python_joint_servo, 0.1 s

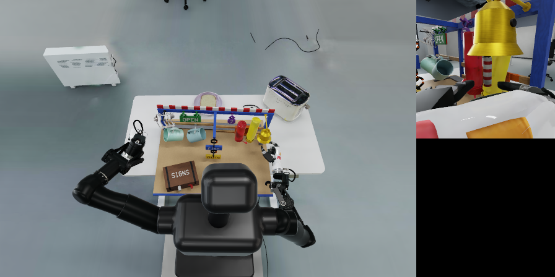R joints -4 -21 75 106 -69 -27 -14, 453 -263 186, 70 70 17, 70 -71 1, 31, tips -44 118 188, -51 177 199, -51 123 149, -71 125 142, -93 128 136. L joints -139 68 54 -109 73 -32 27, 378 392 247, -20 4 -98, 96 20 -19, 60, tips -1 124 174, 2 205 183, 17 140 131, 32 150 122, 53 158 115. Camera -172 33 1299, 51 1 -86, 3 -100 0
right.servo_j([-0.067, -0.364, 1.311, 1.844, -1.196, -0.474, -0.240])
right.gripper.move(0.031)
right.move_thumb(-0.044, 0.118, 0.188)
right.move_index(-0.051, 0.177, 0.199)
right.move_middle(-0.051, 0.123, 0.149)
right.move_ring(-0.071, 0.125, 0.142)
right.move_little(-0.093, 0.128, 0.136)
left.servo_j([-2.420, 1.187, 0.944, -1.896, 1.272, -0.560, 0.465])
left.gripper.move(0.060)
left.move_thumb(-0.001, 0.124, 0.174)
left.move_index(0.002, 0.205, 0.183)
left.move_middle(0.017, 0.140, 0.131)
left.move_ring(0.032, 0.150, 0.122)
left.move_little(0.053, 0.158, 0.115)

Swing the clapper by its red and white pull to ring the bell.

right.servo_j([-0.028, -0.349, 1.294, 1.834, -1.209, -0.485, -0.263])
right.gripper.move(0.039)
right.move_index(-0.051, 0.176, 0.199)
left.gripper.move(0.063)
left.move_thumb(-0.001, 0.124, 0.173)
left.move_index(0.002, 0.204, 0.183)
